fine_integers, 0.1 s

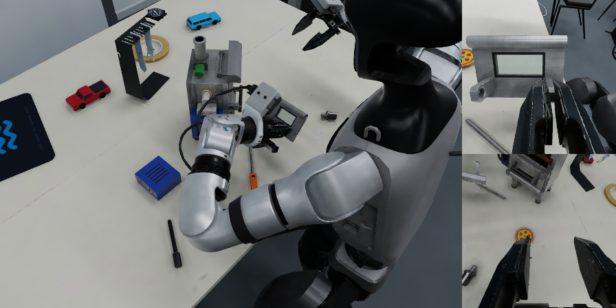R 297 -237 168, 42 68 -60, 91 -35 24, 43. L 188 -36 112, -30 -84 -45, -95 23 20, 6. Camera -78 437 711, 40 -46 -79, -75 -66 0
29696,-23671,16777,-20255,-15659,-11991,4254,18771,-3648,11192,13969,-15569,6226,590

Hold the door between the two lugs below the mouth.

29716,-23628,16686,-20292,-15623,-12004,4368,18458,-3680,12867,13176,-13467,6865,0
